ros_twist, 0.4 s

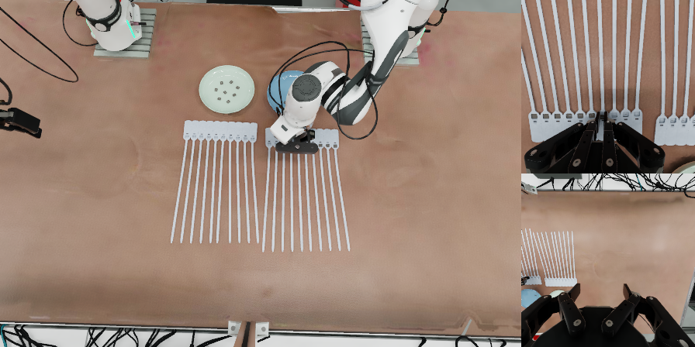R 579 -482 409, -9 0 -100, -3 -100 1, 89. L 418 131 19, -1 0 -100, -3 -100 0, 12. Camera 860 20 1022, -31 1 -95, -2 100 1

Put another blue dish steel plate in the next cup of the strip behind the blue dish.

right_twist: {linear: {x: 0.000, y: 0.000, z: 0.000}, angular: {x: 0.00, y: 0.00, z: 0.00}}
right_gripper: {position: 0.089}
left_twist: {linear: {x: 0.001, y: 0.001, z: 0.000}, angular: {x: 0.02, y: -0.01, z: 0.00}}
left_gripper: {position: 0.027}
